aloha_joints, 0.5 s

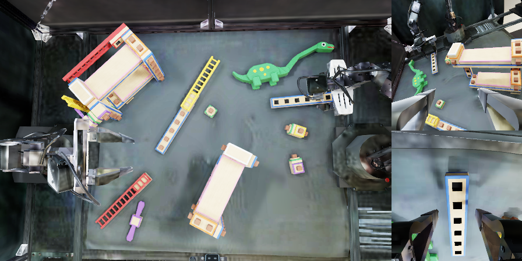R joints -66 -14 55 21 46 -84, 183 -324 47, -4 26 -97, -100 -8 2, 53. L joints -3 -54 51 7 26 11, -1 184 297, 0 -92 -39, -94 13 -31, 54. Camera -6 5 862, 10 6 -99, 0 -100 -6
[-0.048, -0.951, 0.898, 0.126, 0.452, 0.198, 0.88, -1.160, -0.240, 0.952, 0.365, 0.810, -1.461, 0.87]

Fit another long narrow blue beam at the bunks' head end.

[-0.048, -0.951, 0.898, 0.126, 0.452, 0.198, 0.89, -1.121, -0.163, 0.980, 0.407, 0.703, -1.491, 0.89]
